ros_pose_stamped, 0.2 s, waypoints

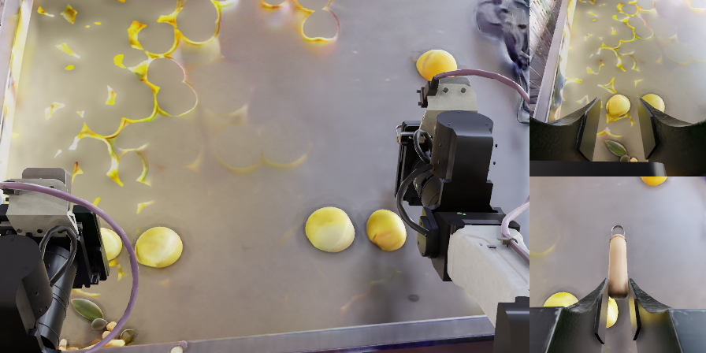R 541 -217 101, 88 -1 -47, -1 -100 0, 23. L 422 207 149, 98 -1 -22, -1 -100 0, 47. Camera -1 1 852, 57 -2 -82, -1 -100 2
right_pose: {position: {x: 0.5411, y: -0.2165, z: 0.1010}, orientation: {x: 0.858, y: -0.003, z: 0.514, w: 0.001}}
right_gripper: {position: 0.0234}
left_pose: {position: {x: 0.4220, y: 0.2074, z: 0.1493}, orientation: {x: 0.781, y: -0.002, z: 0.624, w: 0.004}}
left_gripper: {position: 0.0470}

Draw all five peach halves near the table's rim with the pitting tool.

right_pose: {position: {x: 0.5729, y: -0.2243, z: 0.1091}, orientation: {x: 0.835, y: -0.006, z: 0.550, w: 0.005}}
right_gripper: {position: 0.0000}
left_pose: {position: {x: 0.4219, y: 0.2073, z: 0.1492}, orientation: {x: 0.781, y: -0.002, z: 0.624, w: 0.004}}
left_gripper: {position: 0.0477}
